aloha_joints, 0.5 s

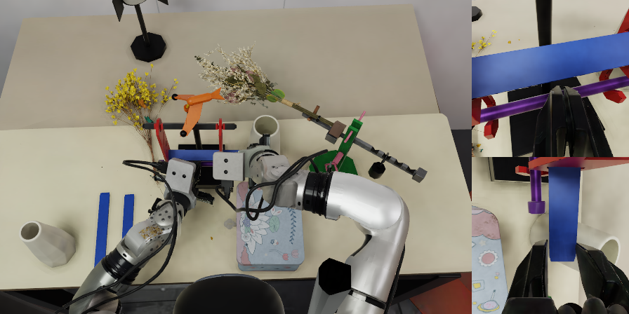R joints -107 -48 87 -9 50 57 14, 369 -47 134, 58 14 -80, 81 -4 58, 21. L joints -36 40 -29 -17 -58 34 33, 375 65 94, 89 -32 -32, -34 -94 1, 0. Camera -9 -3 864, 46 -2 -89, -5 -100 -1
[-0.634, 0.701, -0.510, -0.294, -1.010, 0.593, 0.570, 0.00, -1.861, -0.831, 1.521, -0.163, 0.876, 0.993, 0.248, 0.26]

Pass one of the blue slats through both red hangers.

[-0.634, 0.701, -0.511, -0.295, -1.010, 0.593, 0.570, 0.00, -1.865, -0.828, 1.514, -0.165, 0.890, 0.993, 0.244, 0.00]
